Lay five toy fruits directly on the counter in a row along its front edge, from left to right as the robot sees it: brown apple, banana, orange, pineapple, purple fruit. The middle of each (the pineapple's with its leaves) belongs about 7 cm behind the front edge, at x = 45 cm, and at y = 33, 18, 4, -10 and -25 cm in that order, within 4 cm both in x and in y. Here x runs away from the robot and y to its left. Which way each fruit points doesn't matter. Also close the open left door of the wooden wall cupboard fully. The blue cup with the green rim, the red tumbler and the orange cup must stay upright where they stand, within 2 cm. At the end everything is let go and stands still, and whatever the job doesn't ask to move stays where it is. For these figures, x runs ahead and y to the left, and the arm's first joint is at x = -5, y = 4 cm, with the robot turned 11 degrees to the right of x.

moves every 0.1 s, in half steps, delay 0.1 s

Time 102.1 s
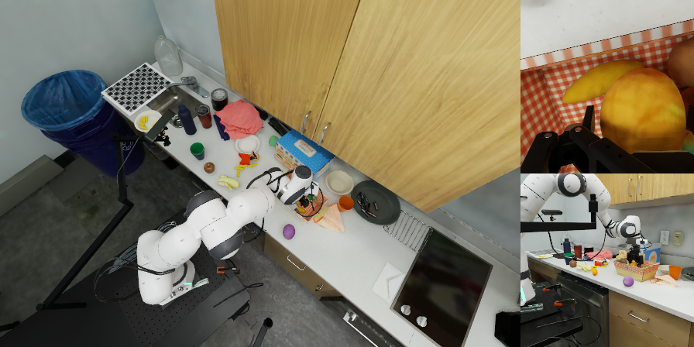C563 R554808370506600504447500585087e467686302

hold
hold
R496502498
R496500498
R496500498
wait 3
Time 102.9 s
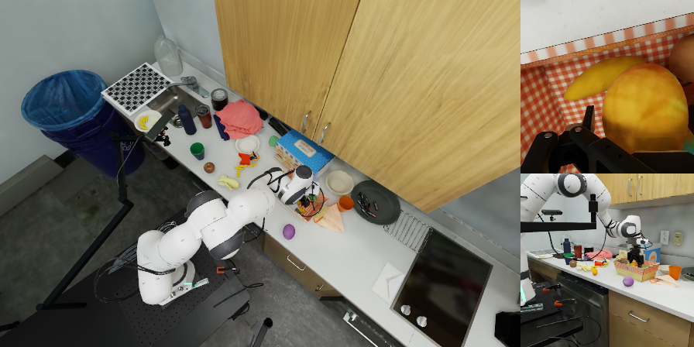C563 R555808370506600504447500585087e468687302

hold
hold
hold
R498498500500500500460
R498498500500500500460
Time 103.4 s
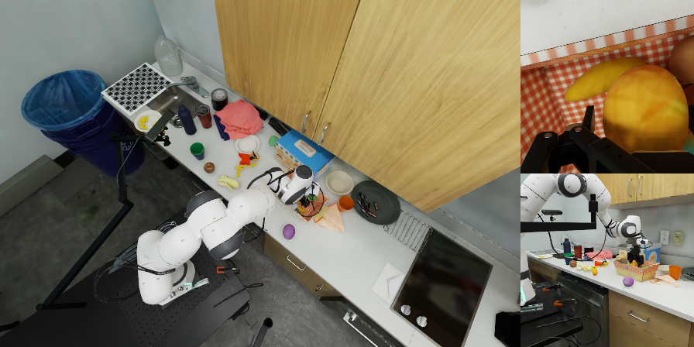C563 R555808370506600504447500585087e468687302

R498500500500500500460
R498500500500500500460
R498498502500500500460
R498498500500500500460
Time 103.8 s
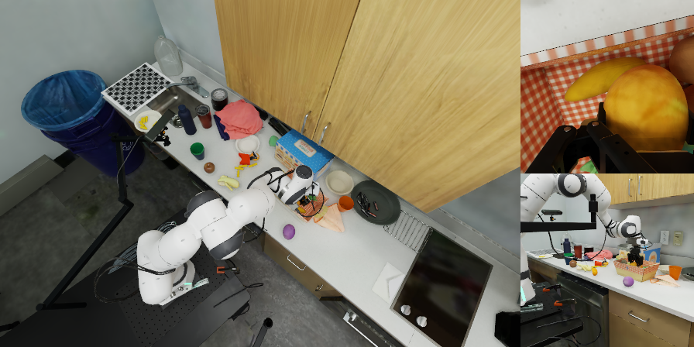C563 R555808370506600504447500585066e468687302

R496480498500500500460
R494462496
R492442493
R489428489
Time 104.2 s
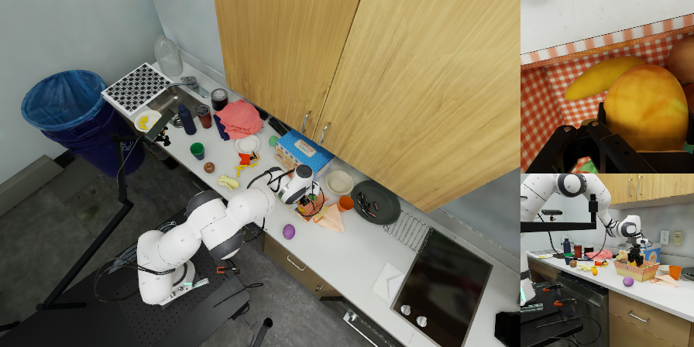C563 R555808370506600504447500585066e467687302

R489410487
R487402487502504500490
R481398487
R475398488502506504490
